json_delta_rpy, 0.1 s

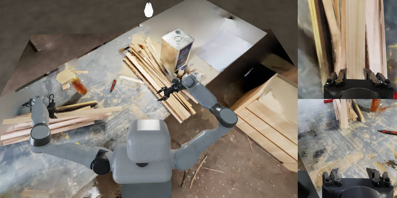R 506 -124 256, -3 70 -72, 100 3 0, 70. L 413 751 144, 7 13 -99, -99 -9 -8, 43. Camera -85 -38 1325, 47 -1 -88, -3 -100 -1

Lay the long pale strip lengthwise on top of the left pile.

{"left": {"position": {"x": -4.1, "y": 14.9, "z": -0.8}, "rotation": {"roll": -0.2, "pitch": 0.0, "yaw": -0.1}, "grip": 0.00}}
